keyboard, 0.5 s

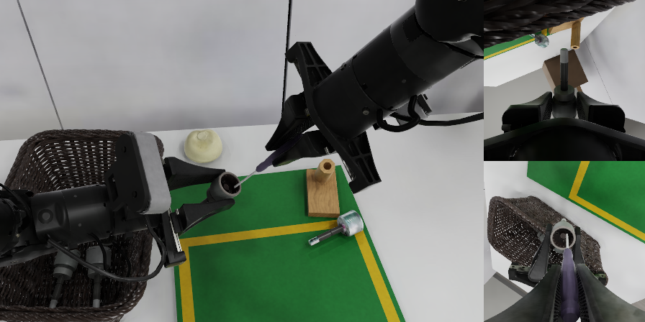R 43 340 356, -55 81 20, 39 46 -80, 10. L -28 426 378, 88 24 41, -29 -41 87, 30. Camera 583, 0 71 71, 100 0 0

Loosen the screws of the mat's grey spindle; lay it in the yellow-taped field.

R> a2 f5 w1 x10 L> x30
